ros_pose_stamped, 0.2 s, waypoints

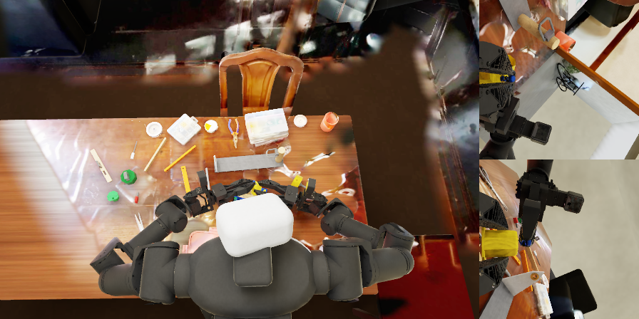R 317 -52 152, 32 95 -1, 87 -30 -38, 35. L 328 -28 178, 35 -93 -10, -73 -34 60, 8. Camera 28 25 1325, 33 0 -94, -2 -100 0
right_pose: {position: {x: 0.3173, y: -0.0519, z: 0.1515}, orientation: {x: -0.647, y: -0.292, z: -0.481, w: 0.514}}
right_gripper: {position: 0.0355}
left_pose: {position: {x: 0.3284, y: -0.0280, z: 0.1781}, orientation: {x: 0.713, y: -0.206, z: 0.402, w: 0.536}}
left_gripper: {position: 0.0082}

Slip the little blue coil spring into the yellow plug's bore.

right_pose: {position: {x: 0.3176, y: -0.0517, z: 0.1522}, orientation: {x: -0.647, y: -0.293, z: -0.482, w: 0.514}}
right_gripper: {position: 0.0000}
left_pose: {position: {x: 0.3259, y: -0.0302, z: 0.1741}, orientation: {x: 0.712, y: -0.206, z: 0.403, w: 0.537}}
left_gripper: {position: 0.0000}
